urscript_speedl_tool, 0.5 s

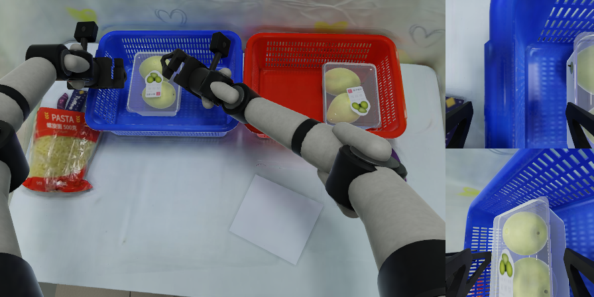R -138 717 495, -61 45 65, 58 81 -1, 88. L -321 745 498, 9 88 46, 100 -7 -5, 90. Camera 826, -4 93 38, 100 5 0

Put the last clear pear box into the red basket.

speedl(in_tool([-0.023, -0.007, 0.034, 0.01, -0.02, -0.01]), a=5) # right
rq_move(0) # right
speedl(in_tool([0.001, 0.025, 0.001, 0.01, 0.00, -0.01]), a=5) # left
rq_move(0) # left
